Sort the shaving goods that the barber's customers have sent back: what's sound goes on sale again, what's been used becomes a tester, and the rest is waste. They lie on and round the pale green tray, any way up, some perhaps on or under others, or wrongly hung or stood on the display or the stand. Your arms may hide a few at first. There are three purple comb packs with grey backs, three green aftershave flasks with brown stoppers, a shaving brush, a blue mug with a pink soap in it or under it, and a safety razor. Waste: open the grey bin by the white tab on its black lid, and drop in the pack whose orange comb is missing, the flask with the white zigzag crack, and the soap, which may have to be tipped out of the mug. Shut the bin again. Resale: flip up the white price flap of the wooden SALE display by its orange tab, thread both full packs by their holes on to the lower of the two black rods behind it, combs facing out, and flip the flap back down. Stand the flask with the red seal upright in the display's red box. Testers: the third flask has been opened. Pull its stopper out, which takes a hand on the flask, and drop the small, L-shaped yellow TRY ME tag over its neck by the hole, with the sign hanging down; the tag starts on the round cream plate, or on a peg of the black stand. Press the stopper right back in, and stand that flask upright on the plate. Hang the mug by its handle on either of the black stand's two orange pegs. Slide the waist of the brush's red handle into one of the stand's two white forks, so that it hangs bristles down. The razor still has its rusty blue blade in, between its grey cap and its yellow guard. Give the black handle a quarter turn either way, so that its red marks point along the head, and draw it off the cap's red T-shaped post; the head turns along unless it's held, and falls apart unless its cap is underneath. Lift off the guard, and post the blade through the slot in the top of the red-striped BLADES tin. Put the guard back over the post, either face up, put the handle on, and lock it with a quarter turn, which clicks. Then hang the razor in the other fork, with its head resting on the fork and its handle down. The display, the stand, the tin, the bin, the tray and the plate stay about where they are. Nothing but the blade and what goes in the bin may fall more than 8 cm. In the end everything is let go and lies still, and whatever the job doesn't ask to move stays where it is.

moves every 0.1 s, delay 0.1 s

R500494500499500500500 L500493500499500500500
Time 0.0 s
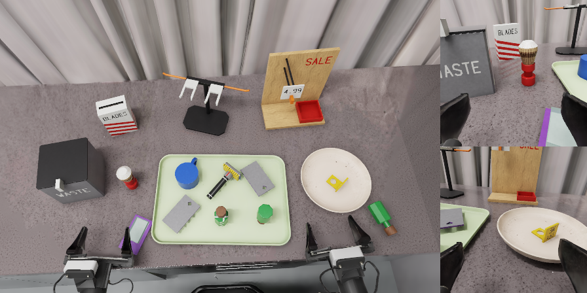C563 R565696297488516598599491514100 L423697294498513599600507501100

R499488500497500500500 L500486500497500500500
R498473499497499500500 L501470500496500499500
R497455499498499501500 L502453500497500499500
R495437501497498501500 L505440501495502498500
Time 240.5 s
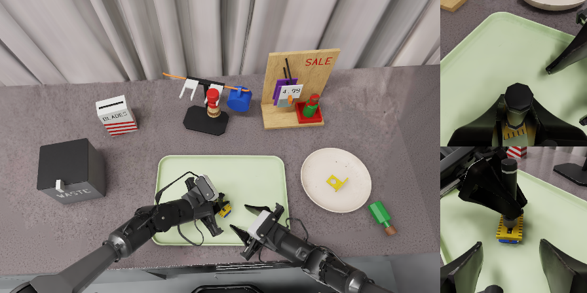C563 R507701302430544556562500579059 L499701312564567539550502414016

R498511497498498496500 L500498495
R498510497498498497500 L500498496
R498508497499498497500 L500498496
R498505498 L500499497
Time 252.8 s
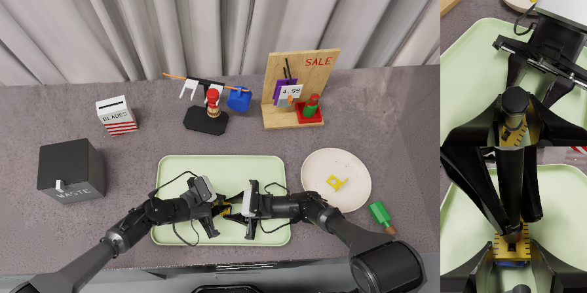C563 R498709309413547511512500599037 L499700311570564532542499409018

L498504501502500502492
L498504501501500502492
L498504501501500502492
L498504501
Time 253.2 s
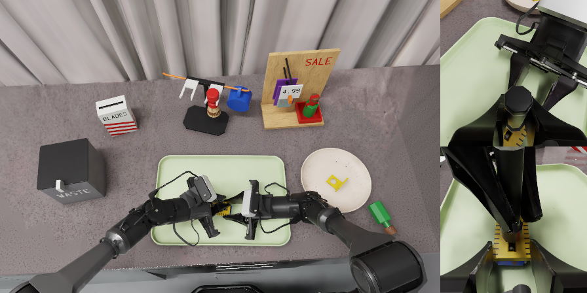C563 R498709309413547511512500599037 L499701311570564533542500409015

L498503501
L498503501
L499503501
L499503501
L499503501
L499503501
L499502501
L499502501
L499502501
L499502500
L499502500
L499502500
L499502500
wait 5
R500500499500499500490 L501501497500506500490
R500500498500497500490 L502501495500512500490
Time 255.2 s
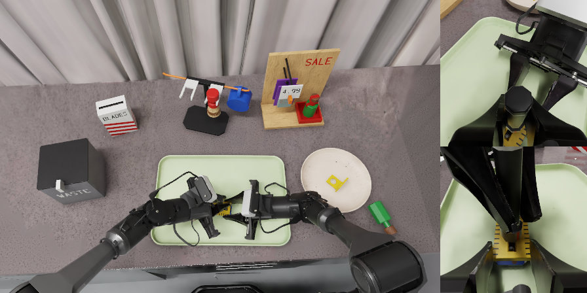C563 R498709309413548511512500599037 L499701311569564533542502409015

R500500499500496500490 L502501494499516500490
R500500499500495500490 L502501495498516500490
R500500499499495500490 L502501495498516500490
R501500499499496500490 L502501494498516500490
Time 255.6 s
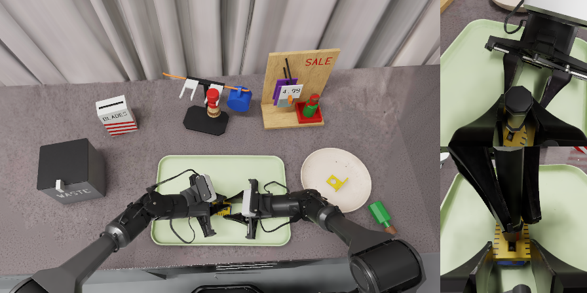C563 R498709309413548508508498600037 L499701310573564523528503404015

R501500499499496501490 L501500494498516500490
R500500499499496501490 L501500494499516500490
R500500500499496501490 L501500496499515499490
R500500500499496500490 L501500498498514499490
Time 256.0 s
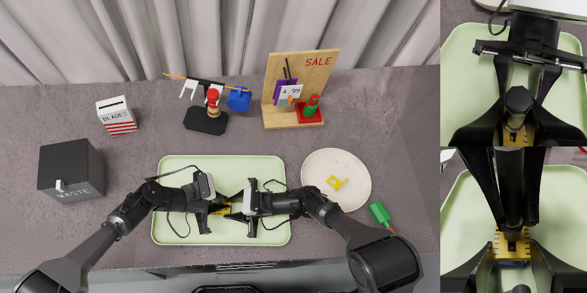C563 R498709310412548505505499600037 L500701310575564513514503401015

L501500498498510499490
L500500498498506499490
L500500498498504499490
L500500498498503499490
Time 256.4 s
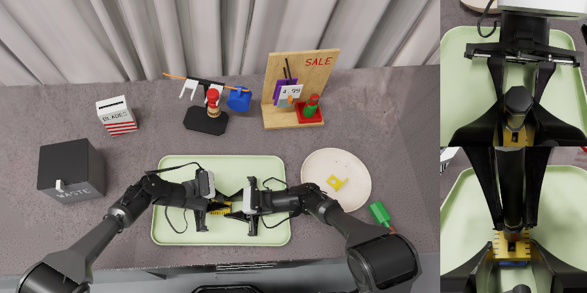C563 R498709310412548504503498600037 L500701310576564508508503400015

L500500498498503499490
L500500498498502499490
L500500498
hold
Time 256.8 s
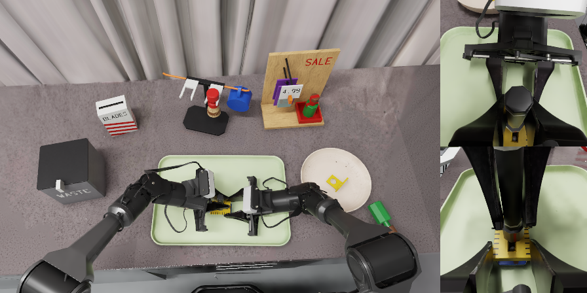C563 R498709310412548503503499600037 L500701310576564507506503400015

hold
hold
hold
hold
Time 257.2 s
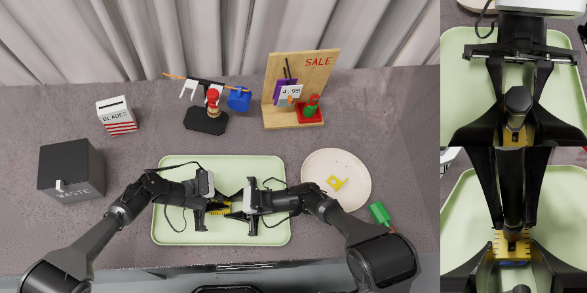C563 R498709310412548503503499600037 L500701310577564506506502400015

L500497499
L499495500
L499495499500501500490
R500500500500499500490 L500494500501502500490
L500494500501504500490
R500500501500498500490 L500494500501505500490
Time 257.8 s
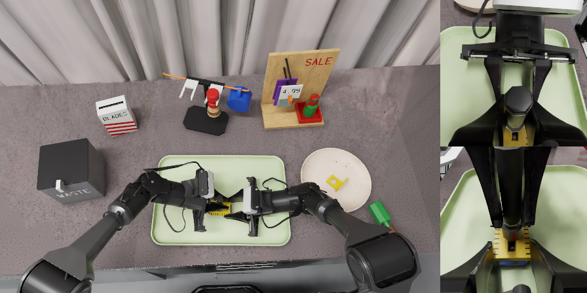C563 R498709309412548502502500600037 L500701309577564504504501400015

L500494501501505500490
L501494501501506499490
L501493501502506499490
L501493502502505499490
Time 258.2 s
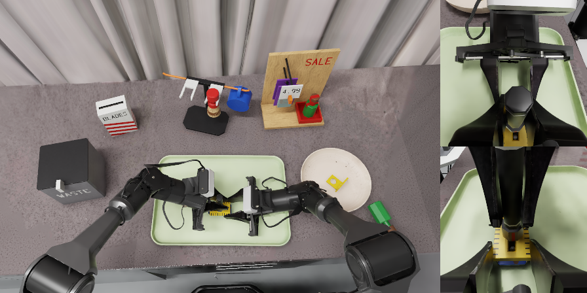C563 R498709309412548500500500600037 L499701309576565498498500400015

L501493502502503499490
L501493502
L501493502
L501493502
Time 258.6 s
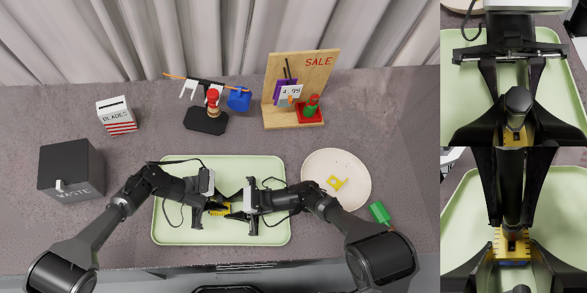C563 R498709310412548500500500600037 L499701309576565496494500400015

L501494502
L501494502
L501495502
L501495501
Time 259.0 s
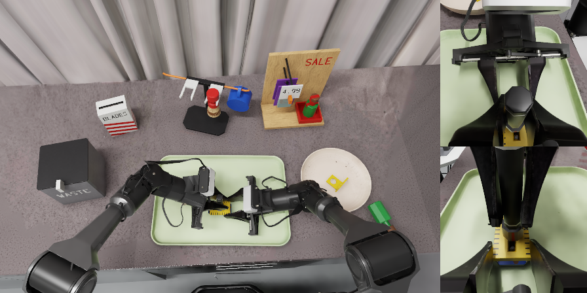C563 R498709310412547500500500600037 L499700309576565496494501400015

L501496501
L501496501
L501496501
L501497501
L501497501
L500497501
L500497501
L500497501
L500498501
L501498500
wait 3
L501498501
L502497501
R500500499 L502497501500498500490
R499499499 L501498500
hold
hold
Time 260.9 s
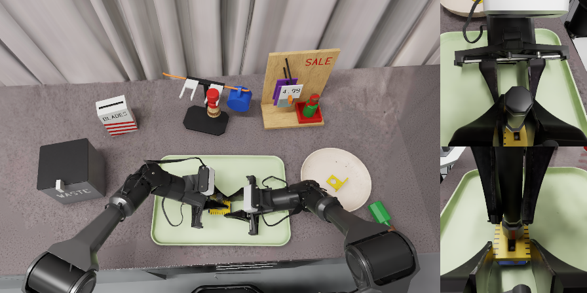C563 R498709310412547501501500600037 L499699309577564497495501400015

hold
hold
hold
L501501499
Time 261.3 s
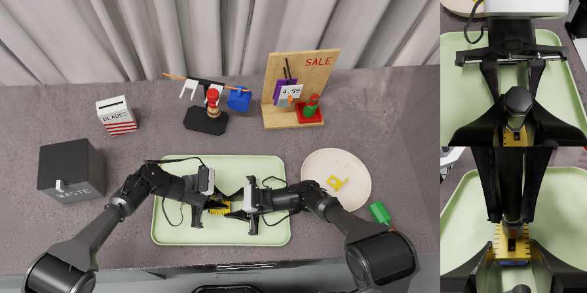C563 R498709310412547501501500600037 L500699309577564497495501400015

hold
hold
L500497499
L499494499
L499491500
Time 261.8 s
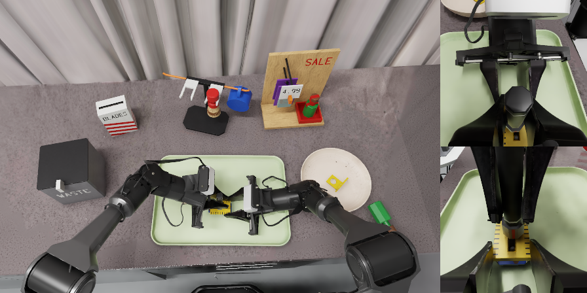C563 R498709310412547501501500600037 L500699309576564497496501400015

L500488501
L501490501
L500492500
L500497498
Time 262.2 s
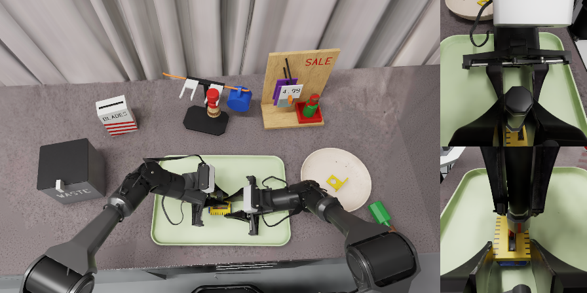C563 R498709310412548500500500600037 L500696311576565499497503400015

L500499497
L500499496
L500499496
L500499496
L500499497
L500499497
